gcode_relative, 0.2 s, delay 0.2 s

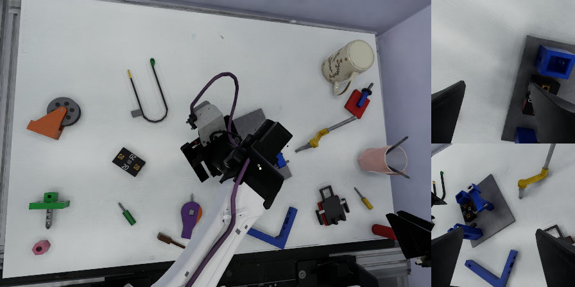R 198 -297 267, 91 18 -38, -3 -86 -50, 82. L 349 74 100, 42 28 -86, 57 -82 1, 76. Camera 297 199 700, 12 -23 -97, -2 -97 23

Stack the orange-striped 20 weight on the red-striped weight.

T2 G91 G1 X-3.5 Y28.9 Z-0.4 A0.1 B0.1 C3.2 S76.3
